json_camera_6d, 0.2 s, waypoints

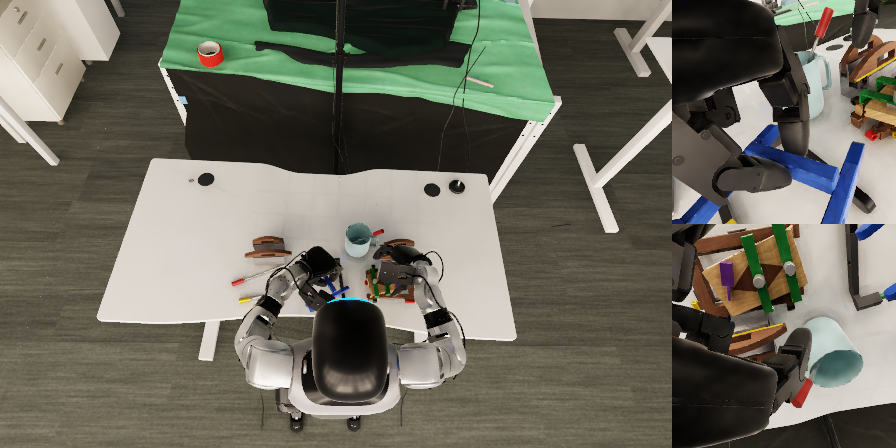R 131 142 1085, -47 62 63, -37 -78 50, 100, tips -5 22 130, -8 141 125, -44 44 62. L -25 160 1125, 7 45 89, -85 49 -18, 12, tips 18 -73 127, 17 -88 130, -33 -36 59. Camera 1129, 2 -50 -87
{"right": {"position": [0.131, 0.142, 1.085], "rotation": [-0.801, -0.003, -0.598, -0.369, -0.784, 0.499], "gripper": 0.100, "thumb": [-0.005, 0.022, 0.130], "index": [-0.008, 0.141, 0.125], "middle": [-0.044, 0.044, 0.062]}, "left": {"position": [-0.025, 0.160, 1.125], "rotation": [0.520, 0.747, -0.415, -0.852, 0.491, -0.182], "gripper": 0.012, "thumb": [0.018, -0.073, 0.127], "index": [0.017, -0.088, 0.130], "middle": [-0.033, -0.036, 0.059]}}

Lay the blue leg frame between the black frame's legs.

{"right": {"position": [0.138, 0.134, 1.085], "rotation": [-0.816, -0.039, -0.576, -0.336, -0.779, 0.529], "gripper": 0.100, "thumb": [-0.005, 0.022, 0.130], "index": [-0.008, 0.141, 0.125], "middle": [-0.044, 0.044, 0.062]}, "left": {"position": [-0.028, 0.150, 1.120], "rotation": [0.682, 0.655, -0.324, -0.730, 0.639, -0.245], "gripper": 0.000, "thumb": [0.018, -0.074, 0.127], "index": [0.017, -0.088, 0.130], "middle": [-0.033, -0.036, 0.059]}}
